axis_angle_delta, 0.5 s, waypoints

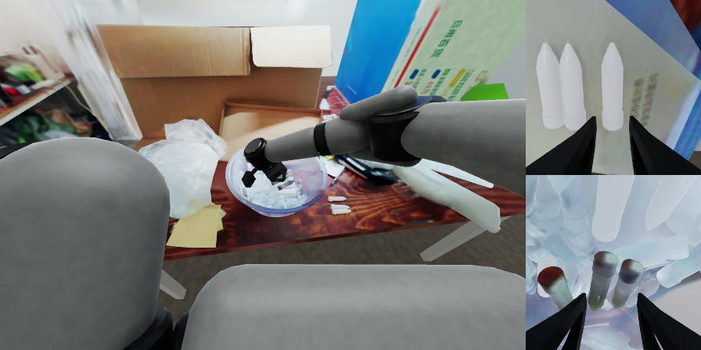R 535 1 86, 21 -45 -87, 90 44 -1, 45. L 401 584 42, 0 -1 -100, -99 -17 0, 28. Base. Camera 63 59 572, 70 0 -72, 0 -100 0

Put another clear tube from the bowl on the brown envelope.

right position: -0.6 0.1 5.7; rotation: 0.89 0.36 -0.27 16.0; gripper: 4.6
left position: -0.2 -0.9 5.2; rotation: 0.14 0.36 -0.92 0.5; gripper: 2.9
